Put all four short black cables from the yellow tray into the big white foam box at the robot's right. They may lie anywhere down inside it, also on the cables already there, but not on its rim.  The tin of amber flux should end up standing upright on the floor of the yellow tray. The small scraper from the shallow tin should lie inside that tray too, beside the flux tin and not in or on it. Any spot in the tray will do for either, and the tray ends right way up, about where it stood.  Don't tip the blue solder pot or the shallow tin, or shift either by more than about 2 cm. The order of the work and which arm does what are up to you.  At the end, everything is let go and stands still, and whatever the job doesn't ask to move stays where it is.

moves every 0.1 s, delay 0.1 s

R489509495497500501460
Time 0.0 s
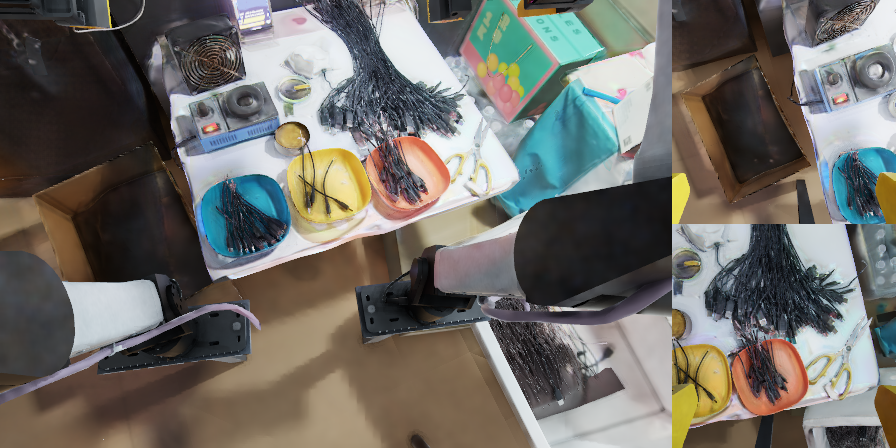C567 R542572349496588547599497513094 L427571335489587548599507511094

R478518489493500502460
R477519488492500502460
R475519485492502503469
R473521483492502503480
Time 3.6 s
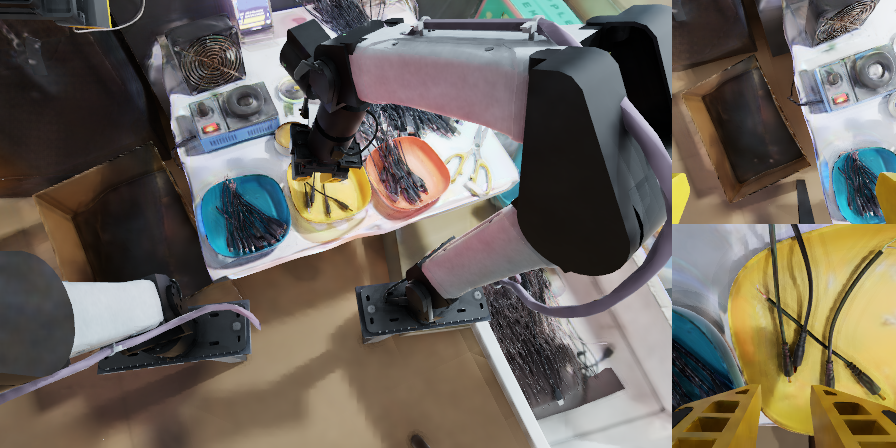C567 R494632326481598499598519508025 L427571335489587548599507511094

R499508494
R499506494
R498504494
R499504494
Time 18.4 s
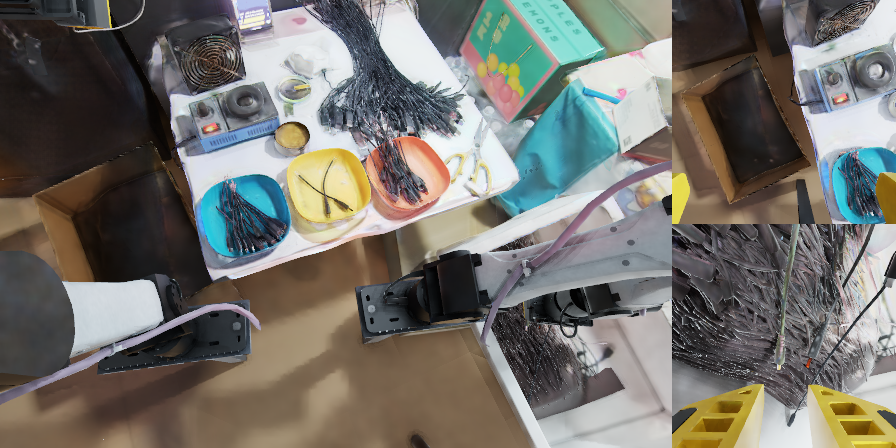C567 R614679280523597502596477484022 L427571335489587548599506511094

R500460509500500496500
R500459509500500496500
R500460510499501496500
R499461511499501496500
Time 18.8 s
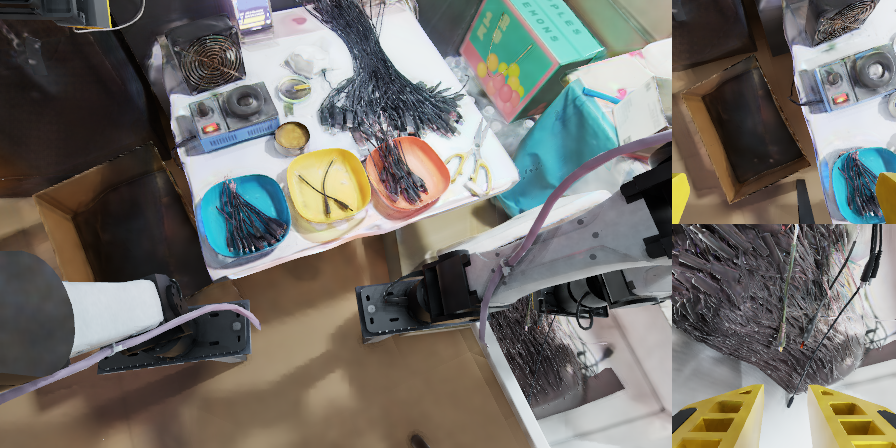C567 R611667282523597503596478485022 L427571335489587548599506511094

R498461511499501496500
R498461512499501496500
R499461514499502496500
R500460517499502495500
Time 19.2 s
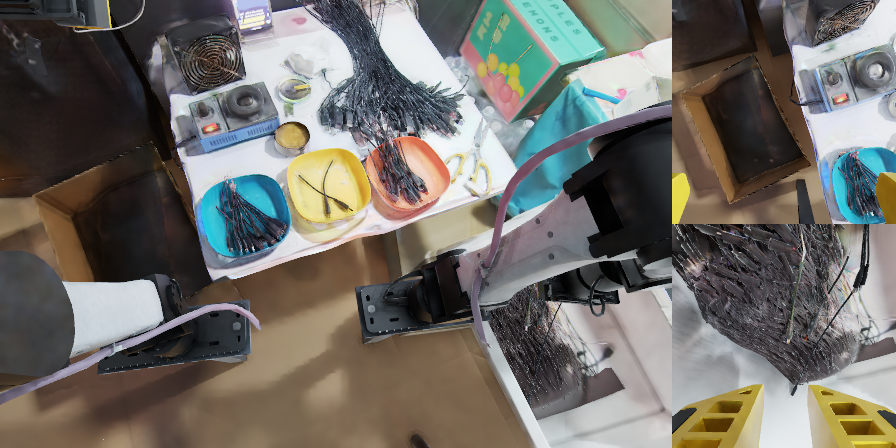C567 R606656286521598503597479486022 L427571335489587548599506511094

R503458519499502493500
R504455523500497492500
R502455526500492493500
R499457533501486494500
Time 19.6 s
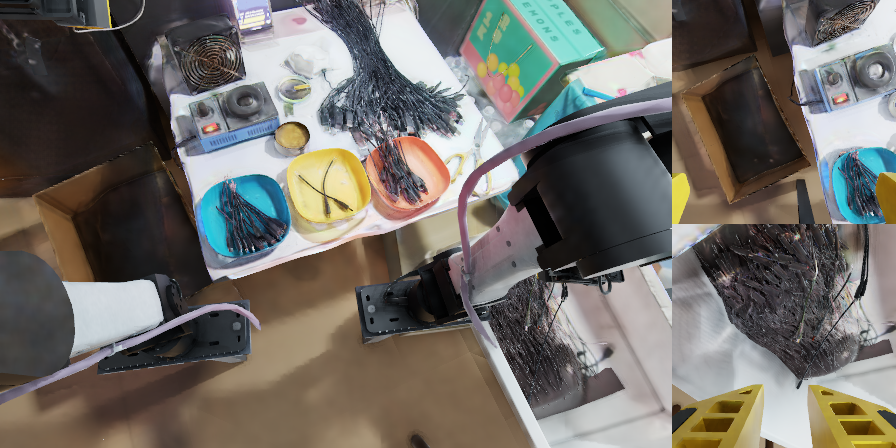C567 R601646292520598503598480490022 L427571335489587548599506511094

R496458539501482494500
R494463541502481494500
R494467542503481494500
R498474532503487495500
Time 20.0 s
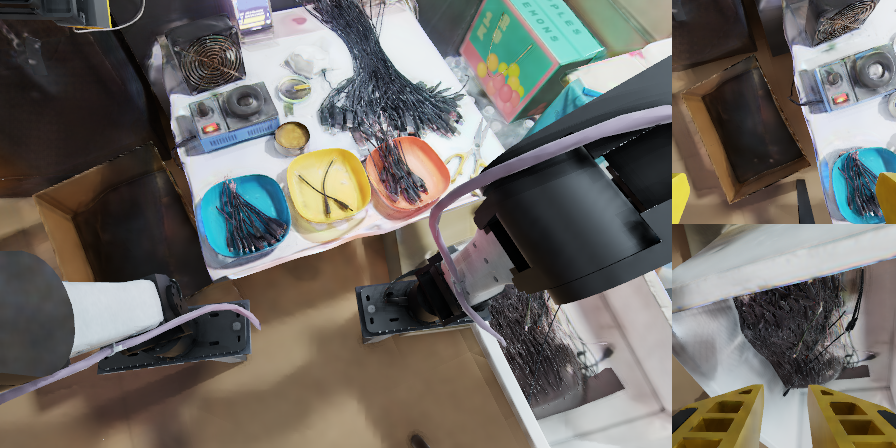C567 R597636303519598507598480509022 L427571335489587548599506511094

R495476533503486496500
R491475535503485496500
R494477531503487496500
R492477533504487496500
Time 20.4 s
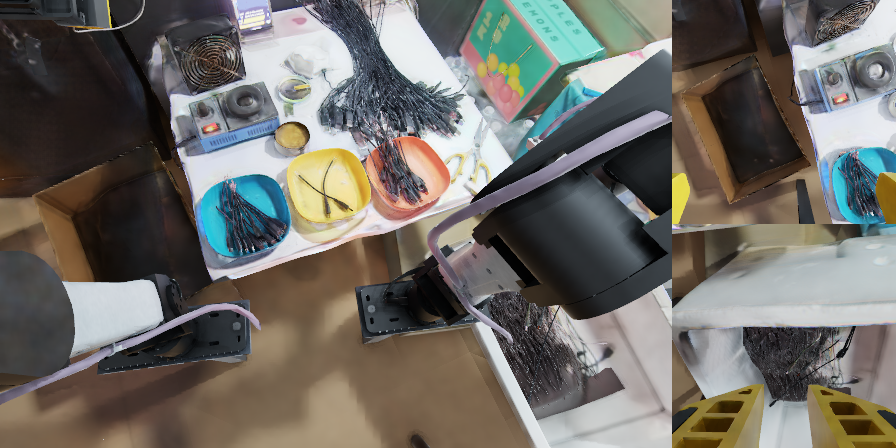C567 R592632312517598510595481524022 L427571335489587548599506511094

R488477535504486496500
R490479531504488496500
R488479532504488497500
R484478534504486497500
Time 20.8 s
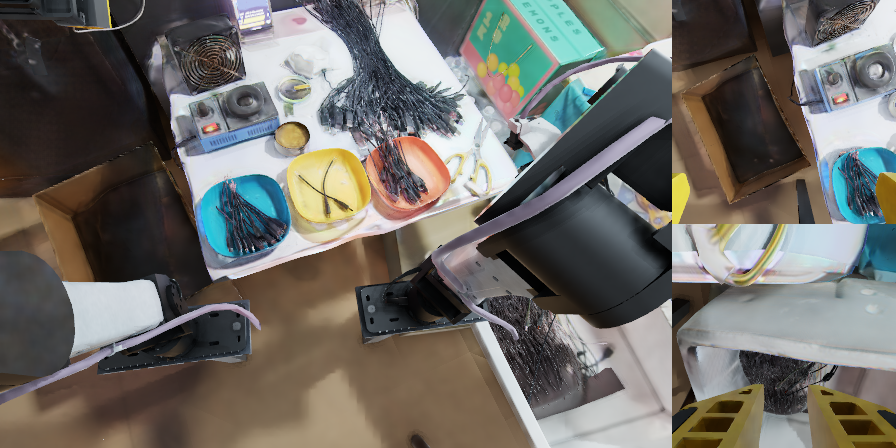C567 R587629320515598513590481538022 L427571335489587548599506511094

R487481530504489497500
R485482530504488498500
R480483532503487499500
R483484530503489499500
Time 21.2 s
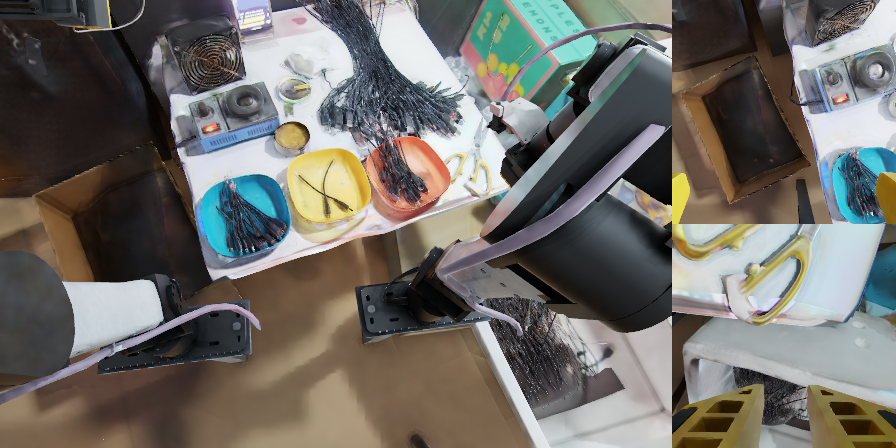C567 R580625330513598517582479553022 L427571335489587548599506511094

R481486530503489499500
R477487531503488499500
R480488529503489499500
R478488529503489500500
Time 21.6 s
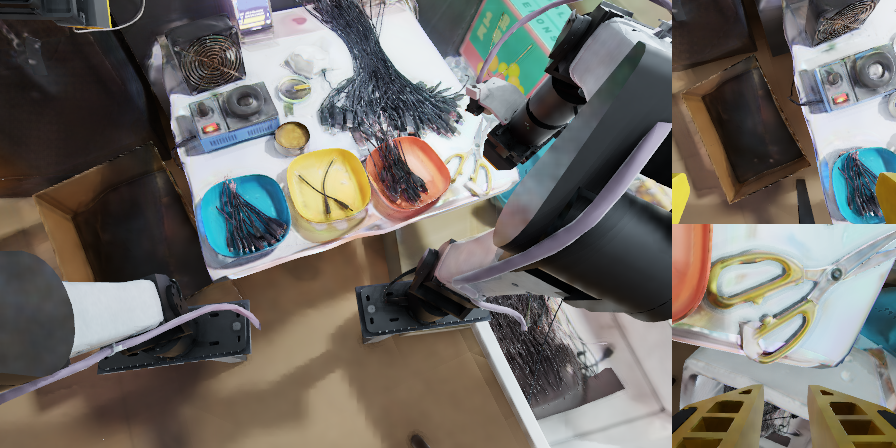C567 R574623337511597520575479563022 L427571335489587548599506511094

R474488530503487500500
R476488528503488500500
R473489528503488500500
R471489530502487500500
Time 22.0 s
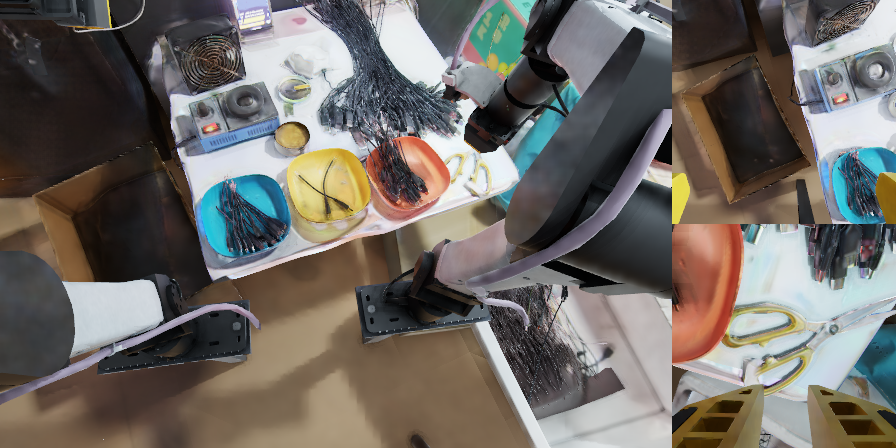C567 R566622344507597522565479573022 L427571335489587548599506511094

R471490528502488500500
R470491528503488501500
R467491528503487501500
R467491529503487501500
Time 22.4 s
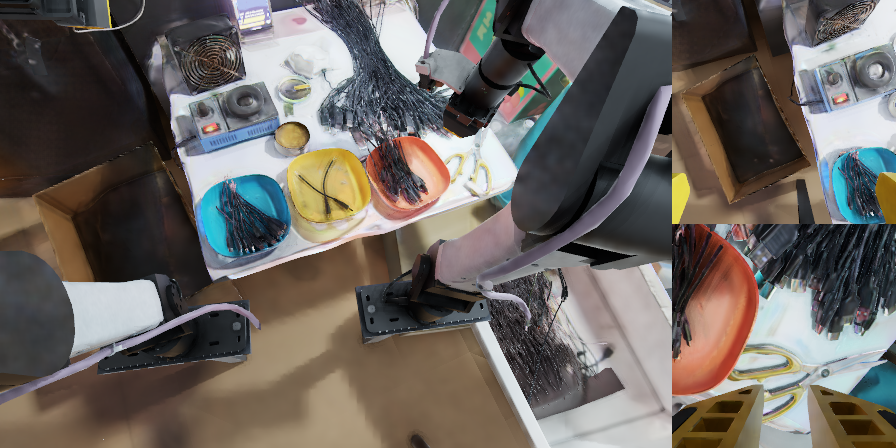C567 R556621351503597522554480582022 L427571335489587548599506511094

R465492529503487501500
R463493528503487501500
R461493529503486501500
R459493529504485501500
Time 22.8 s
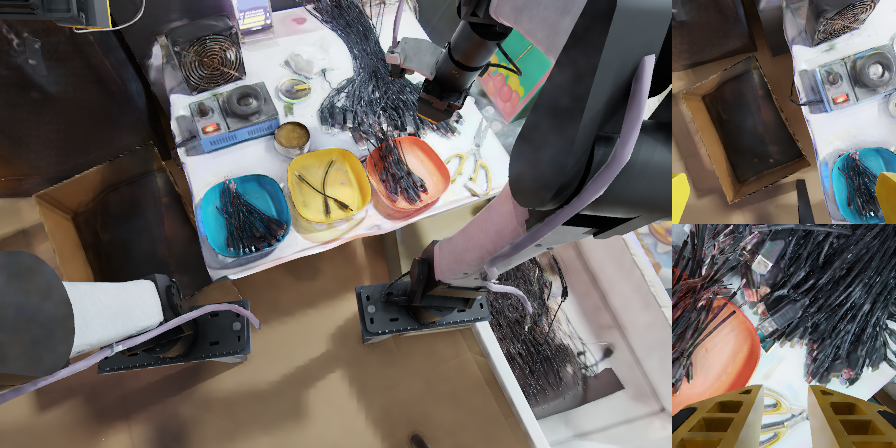C567 R545621358499597522541480589022 L427571335489587548599506511094

R459494529504485501500
R457494529504484501500
R469494524504488501500
R469494523504487501500
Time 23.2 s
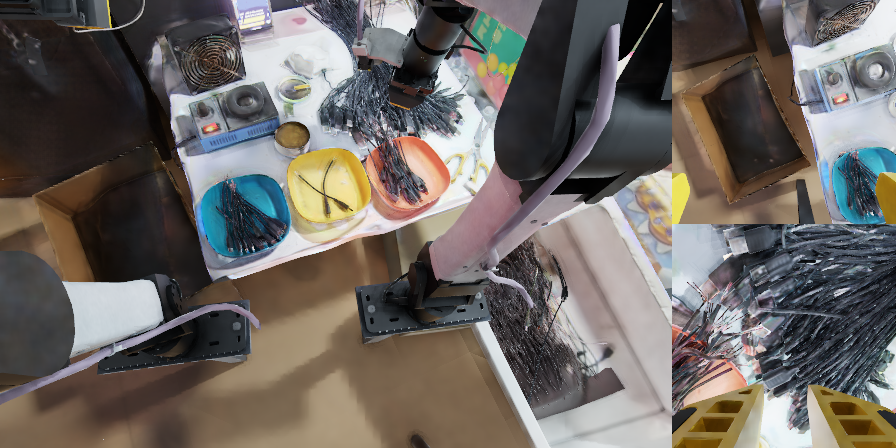C567 R531622366494597522526480595022 L427571335489587548599506511094

R466494525504486501500
R457494528504483501500
R468495521503487501500
R468495520503487501500
